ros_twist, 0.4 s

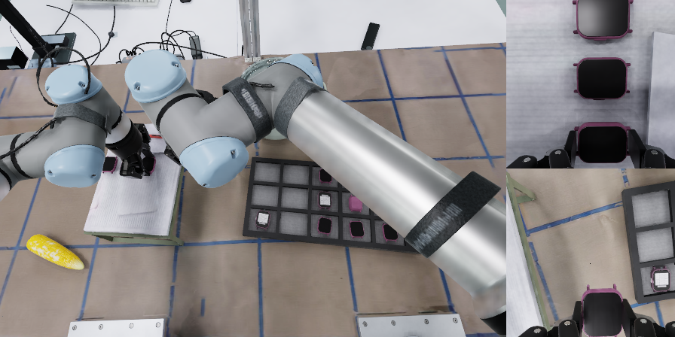R 441 110 230, 0 0 -100, -27 -96 0, 38. L 496 282 162, 0 0 -100, 100 -9 0, 51. Camera 178 -25 813, 41 4 -91, -2 -100 -5

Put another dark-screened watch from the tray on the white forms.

right_twist: {linear: {x: 0.000, y: 0.000, z: 0.000}, angular: {x: 0.00, y: 0.00, z: 0.00}}
right_gripper: {position: 0.019}
left_twist: {linear: {x: 0.000, y: 0.000, z: -0.004}, angular: {x: 0.00, y: 0.00, z: 0.00}}
left_gripper: {position: 0.066}
